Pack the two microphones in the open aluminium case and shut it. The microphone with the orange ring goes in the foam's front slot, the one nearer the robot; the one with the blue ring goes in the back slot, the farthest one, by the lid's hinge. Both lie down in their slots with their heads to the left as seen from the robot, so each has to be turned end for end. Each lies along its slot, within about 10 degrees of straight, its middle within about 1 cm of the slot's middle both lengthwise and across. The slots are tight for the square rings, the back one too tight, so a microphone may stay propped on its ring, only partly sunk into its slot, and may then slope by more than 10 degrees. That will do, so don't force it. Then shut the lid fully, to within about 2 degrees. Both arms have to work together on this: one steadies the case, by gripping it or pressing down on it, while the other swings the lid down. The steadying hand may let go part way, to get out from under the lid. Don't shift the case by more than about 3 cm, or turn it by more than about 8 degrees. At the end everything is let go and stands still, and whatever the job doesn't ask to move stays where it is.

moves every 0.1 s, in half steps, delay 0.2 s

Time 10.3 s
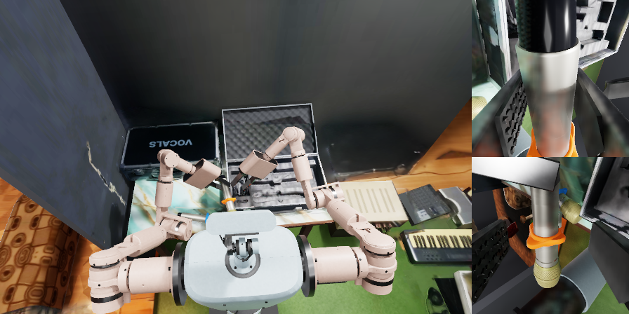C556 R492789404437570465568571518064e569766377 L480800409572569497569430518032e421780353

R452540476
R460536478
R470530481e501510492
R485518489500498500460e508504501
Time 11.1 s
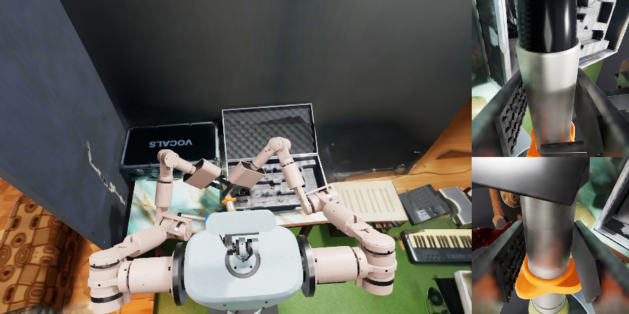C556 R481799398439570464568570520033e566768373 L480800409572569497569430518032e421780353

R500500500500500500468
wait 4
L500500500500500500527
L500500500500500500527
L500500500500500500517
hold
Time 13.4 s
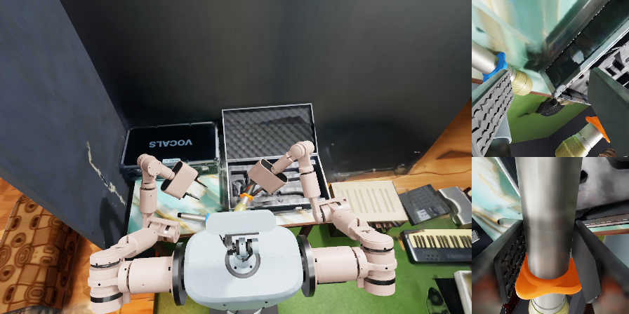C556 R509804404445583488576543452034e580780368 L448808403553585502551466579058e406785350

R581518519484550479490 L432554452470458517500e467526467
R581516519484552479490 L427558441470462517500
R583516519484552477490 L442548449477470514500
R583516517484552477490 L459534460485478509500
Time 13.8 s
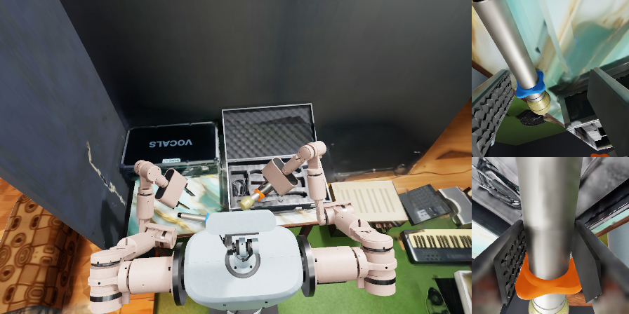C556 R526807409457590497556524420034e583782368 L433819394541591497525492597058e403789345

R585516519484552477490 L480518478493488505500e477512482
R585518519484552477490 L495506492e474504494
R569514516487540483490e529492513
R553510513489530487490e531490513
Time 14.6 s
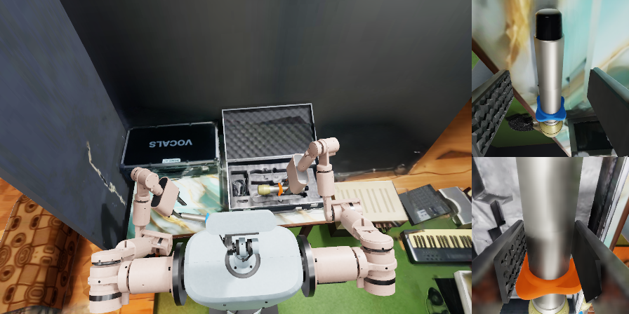C556 R550812414478597498508500400034e590780371 L427824388537593494515500599058e399792340

hold
hold
R498522502 L508524499
R494542503 L516548497
R494550501 L519556494
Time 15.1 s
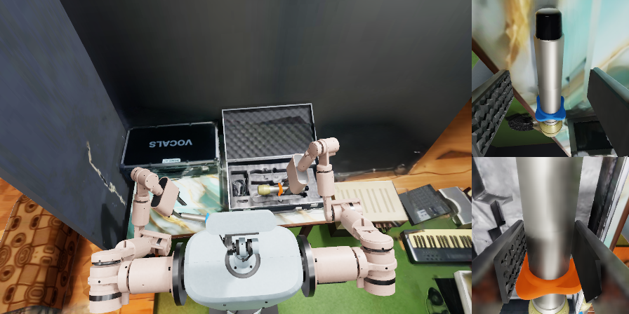C556 R550813414477597499509500400034e590781370 L428825389537593495515499599058e398793339

R496550502 L519556494
R498542500 L516546495
R500532498 L514538495
R500528500 L508520497
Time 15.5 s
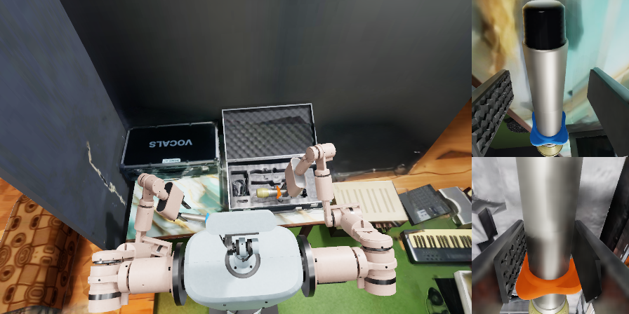C556 R549824415478597498508500400034e591784366 L432836388537593495515499599058e398796334

R500528500 L502506498
R500516498500500500520 L500500500500502500460
R500506498500500500520 L500500500500502500460
R500502500500500500511 L500500500500500500465
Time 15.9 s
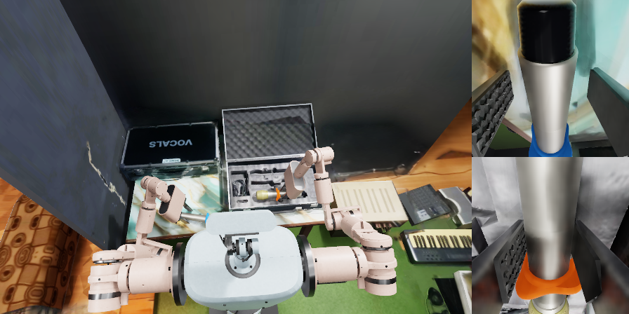C556 R549829414478598498508500400040e592786364 L432839388537593495515500599035e399797332

Re508496505 L500500500500500500469
Re508496505 L500500500500500500469
L500500500500500500469
hold
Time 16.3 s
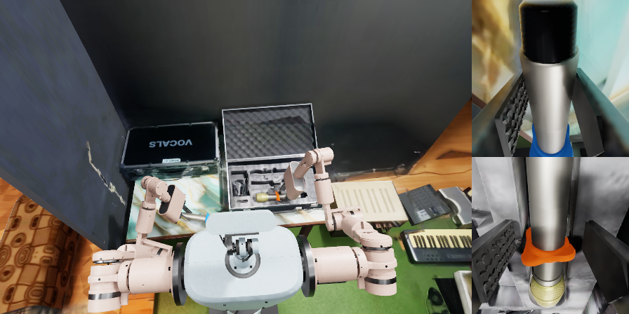C556 R549829415478597498509500400053e592786364 L432839388537593495515500599032e399797332

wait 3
R500470500500500500504 L499476508
R500442500 L499452514
R480420498505484507507 L504420526502504498490
R460408495511468513506 L507400535504506496490
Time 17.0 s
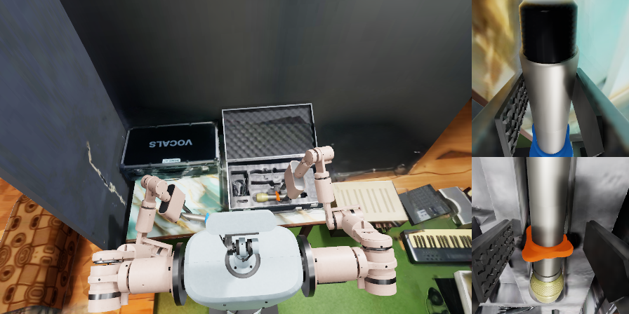C556 R550823414478598498509499400056e592784366 L431835388536593494515501599032e399795336

R445428491516456520500 L529404539515522489490
R437452488518450522500 L551414541522536482490
R437466486518450522500 L559436535524540480490
R435470486518450524500e508494505 L561452531526542478490
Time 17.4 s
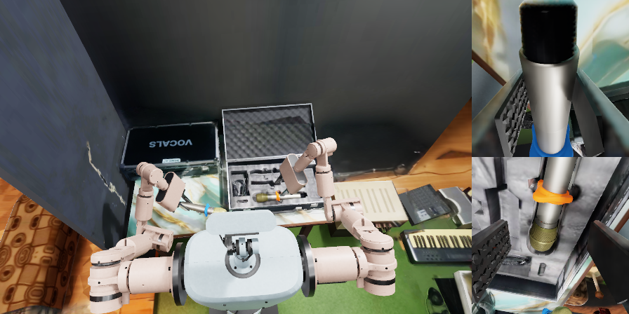C556 R539809412467594499538512408061e591780371 L437816395542591495530491595032e400788346

R435470484516450523500e507492507 L564464526526542478490e486484517
R437470484516448521500 L564466526524540478490e488482519
R437470486518450522500 L564470524524540480490
R437470484516450521500 L569472520524542480490
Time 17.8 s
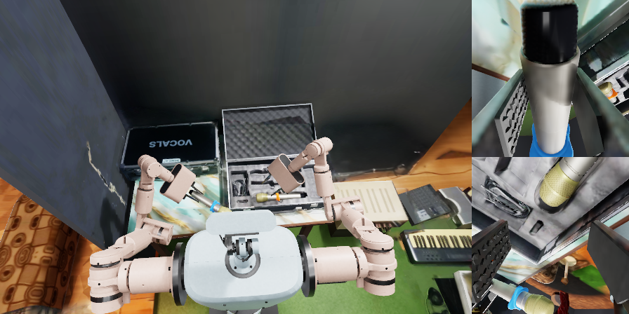C556 R525802410452587495566533432061e590779372 L452807401556583496555466576032e400784351

R437472484516450521500 L571476516524542478490
R435470484516450523500 L573478516524540478490
R435470482516448523500 L577482515524542478490
R437472484516450521500 L577486513524542480490e506472527
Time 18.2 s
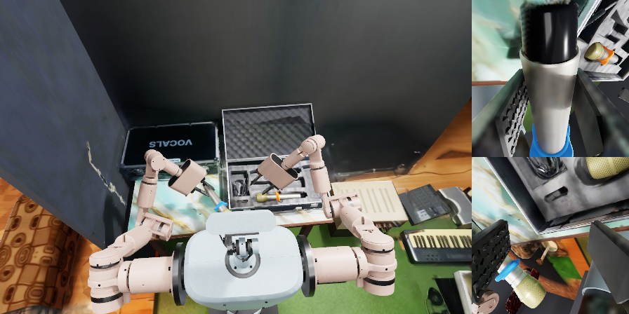C556 R512796406441580486579552467061e587776374 L466803405566574492568444547032e400780355

R435472484516450521500 L563488510518532483490e500474524
R435470484516450521500 L546492506513522489490
R449474487513460517500 L524494504507510495490
R459478488509470513500 L508496501
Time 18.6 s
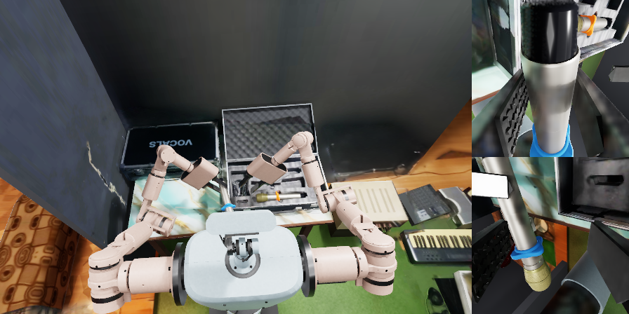C556 R498791403437572471574567506061e582770378 L479801407572568485569431519032e402776359

R476488494503484506500 Le486494505
R492496497 Le486494505
hold
hold
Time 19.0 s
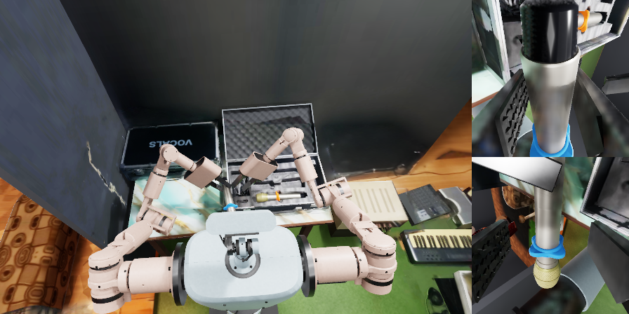C556 R493788402437570466569570518061e578765380 L481800407573567484569430518032e402775360

hold
hold
hold
hold
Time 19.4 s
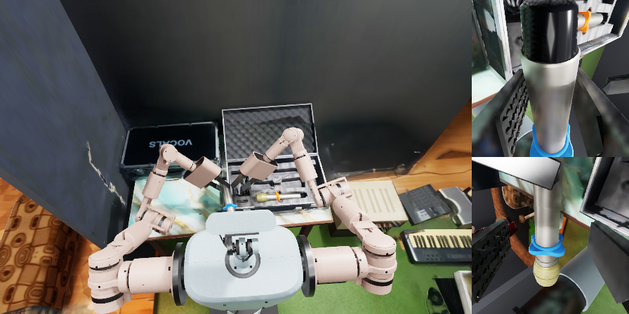C556 R493788402438570466569570518062e577765380 L481800407573567484569430518032e401774360

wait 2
R485516493
R467532483500502500500
R458542476498504500500
R456546474
R462540479
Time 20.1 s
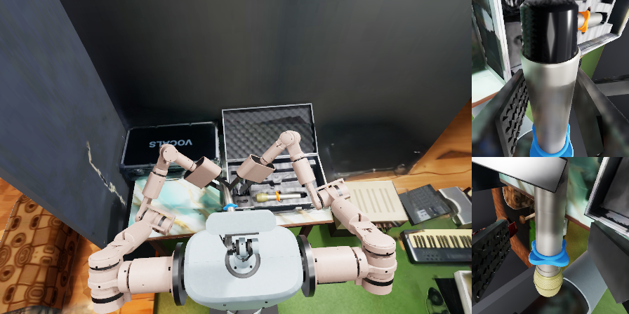C556 R488793399437570466569571517062e575768377 L481800407573567484569430518032e401774360

R469532483
R485516491500500500460
R496504496500500500460
R498500498500500500461
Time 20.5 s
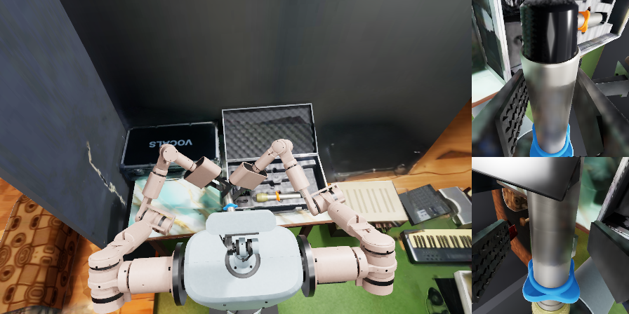C556 R481799395437569466569571516039e572771374 L481800407573567484569430518032e401774360

R500500500500500500468
R500500502500500500468
R500500500500500500468
hold
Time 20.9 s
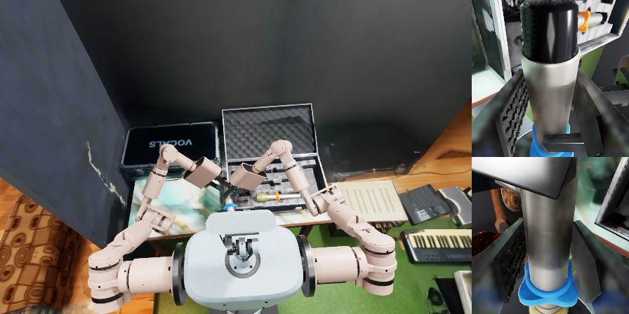C556 R482800396437570466569570517033e572771374 L481800407573567484569430518032e401774360

hold
hold
hold
L500500500500500500527
L500500500500500500527
L500500500500502500516
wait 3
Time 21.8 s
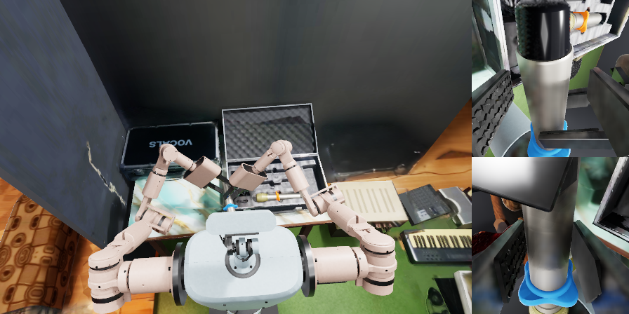C556 R482800395437570466569570517033e572771373 L481800408573567484569430518058e401774361

L480482504
L459464508
R519504516495514493490 L459468506486484503500
R537506531489528489490 L466478503471468506500
R556510549487540483490 L478490498469466505482
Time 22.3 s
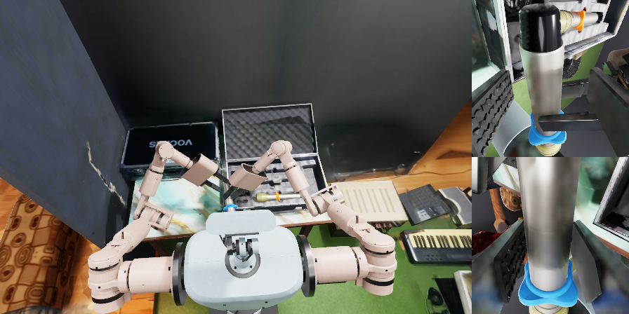C556 R482800396437570467571569512033e574772373 L476794409573566485568431525058e399772362

R567514558484548479490 L486498495469468505482
R573514563484550479490 L493504493467468505493e491512489
R573514561484550479490 L495504493467466505500e491512489
R573514563484550479490 L493506493467466505500
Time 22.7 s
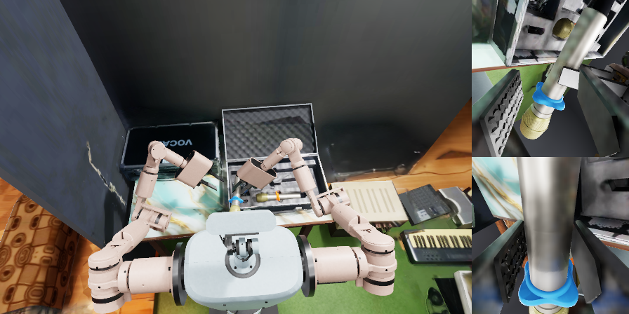C556 R495802407439576480579558478033e579774374 L472793408574566487560444558043e397774360

R573512561484548479490 L495508493469468505500
R573514561484550477490 L497508492469468505500
R573512563484550477490 L499508492467468505500
R573514561484548479490 L499508492467468505500
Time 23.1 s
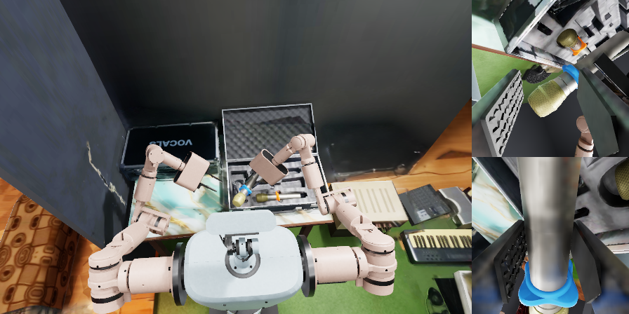C556 R511806420447584491571539442033e584772376 L470794407574566491542464583042e397777358

R575514563484548479490 L499508492469466507500
R577514563484550477490 L499510492469466507500
R579514565484552477490 L499508492467468505500e499510490
R577516565484550479490 L499508492467468505500e495508492
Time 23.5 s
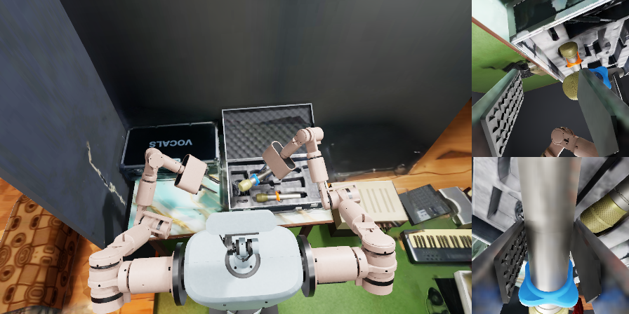C556 R526809433459591498549520415033e586767381 L470796406573568494519488597042e399780355

R579516563482548478490 L495510492469468505500
R564512552485538483490 L499508494474472504500
R549508540489530485490 L501506494478478504500
R524502522495516492490 L500502496490490503500
